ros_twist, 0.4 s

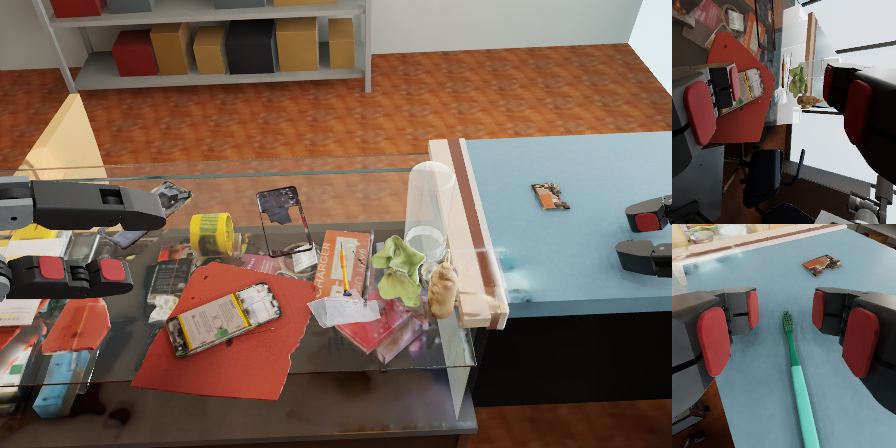R 594 -457 27, 43 75 -51, 86 -51 -1, 72. L 493 252 161, 40 -76 -51, 2 -55 83, 106. Camera -3 -2 676, 71 0 -71, -3 -100 -3

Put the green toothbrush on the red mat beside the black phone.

right_twist: {linear: {x: 0.002, y: -0.004, z: -0.004}, angular: {x: 0.00, y: 0.00, z: 0.00}}
right_gripper: {position: 0.043}
left_twist: {linear: {x: 0.000, y: 0.000, z: 0.000}, angular: {x: 0.00, y: 0.00, z: 0.00}}
left_gripper: {position: 0.106}
